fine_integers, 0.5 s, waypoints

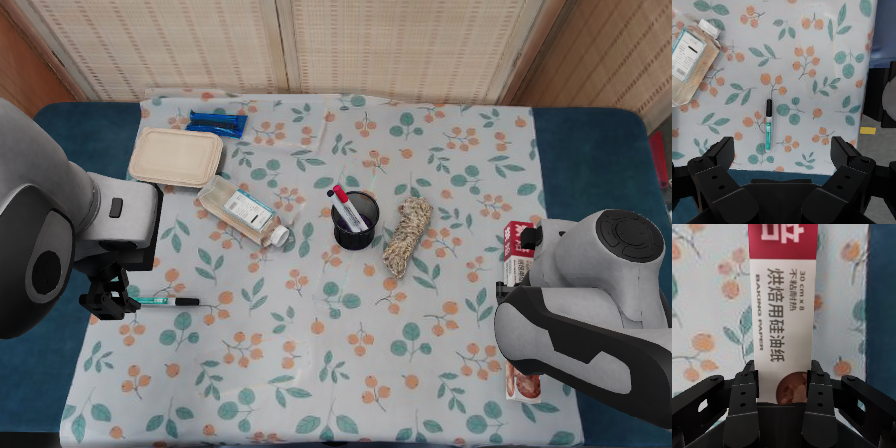R 319 -331 81, 0 0 -100, -15 -99 0, 33. L 329 252 292, -2 0 -100, -100 -1 2, 85. Camera 139 -20 865, 40 1 -91, -2 -100 -2
31908,-33073,8059,-31313,2425,5,3328,32882,25239,29242,22201,-22065,-173,8497

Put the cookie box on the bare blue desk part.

40026,-51919,7567,-31436,53,59,2033,32882,25239,29242,22201,-22065,-173,8498
